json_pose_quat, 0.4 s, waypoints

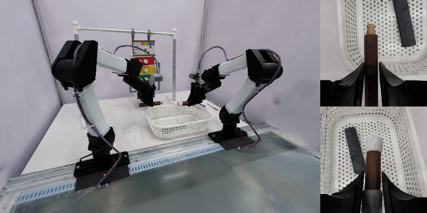R 182 -167 137, 12 91 -40, 99 -13 1, 26. L 217 39 151, 5 -75 -66, -99 4 -12, 20. Camera -499 243 456, 86 -30 -40, -33 -94 0
{"right": {"position": [0.182, -0.167, 0.137], "rotation": [0.359, -0.626, -0.554, -0.415], "gripper": 0.026}, "left": {"position": [0.217, 0.039, 0.151], "rotation": [0.256, 0.614, -0.674, 0.323], "gripper": 0.020}}

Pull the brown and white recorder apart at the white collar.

{"right": {"position": [0.204, -0.002, 0.157], "rotation": [0.264, -0.715, -0.530, -0.371], "gripper": 0.000}, "left": {"position": [0.253, 0.204, 0.125], "rotation": [0.196, 0.772, -0.496, 0.347], "gripper": 0.000}}
